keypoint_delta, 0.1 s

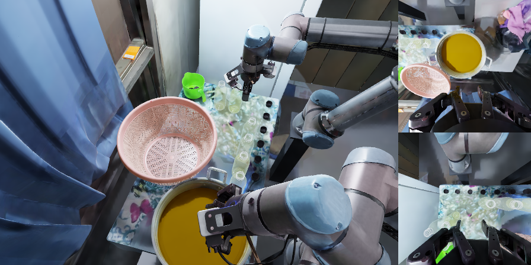R 196 783 710, 5 99 10, -26 11 -96, 56. L 19 593 146, -49 86 14, -27 0 -96, 52. Camera 1036, 0 84 55, 100 0 0

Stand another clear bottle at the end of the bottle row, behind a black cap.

R495517608492508475490494484 L500500500501500504499500495
